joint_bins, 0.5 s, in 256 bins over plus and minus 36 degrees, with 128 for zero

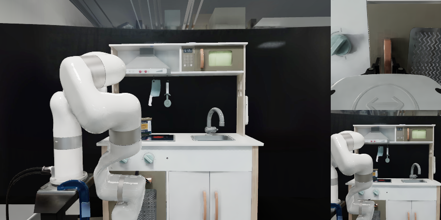R joints -47 63 14 47 52 71 -94, 241 126 111, 1 100 0, 0 0 -100, 19. Camera 374 -762 450, -2 100 -4, 100 2 -1

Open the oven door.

128 131 128 130 128 128 127 51
